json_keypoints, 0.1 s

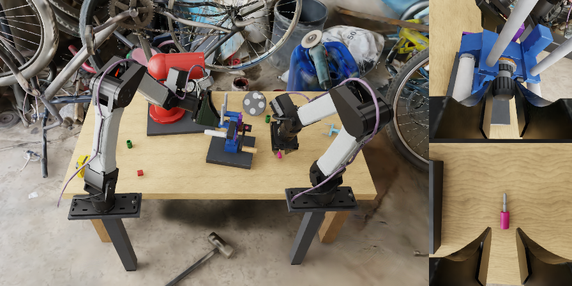R 219 -243 440, 45 2 -89, 1 -100 -2, 34. L 265 -26 545, -31 -94 -15, -88 23 41, 28. Camera -578 26 1402, 66 -3 -75, -4 -100 0
{"right": {"points": [165.0, -245.4, 547.5, 218.4, -216.4, 440.6, 219.0, -270.0, 439.8]}, "left": {"points": [302.6, 86.2, 563.2, 243.9, -20.9, 554.5, 286.2, -31.7, 534.9]}}

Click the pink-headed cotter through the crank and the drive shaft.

{"right": {"points": [171.3, -243.4, 534.8, 227.4, -213.4, 429.7, 228.4, -266.2, 428.4]}, "left": {"points": [301.5, 84.2, 562.0, 254.4, -25.7, 547.7, 272.1, -30.4, 539.7]}}
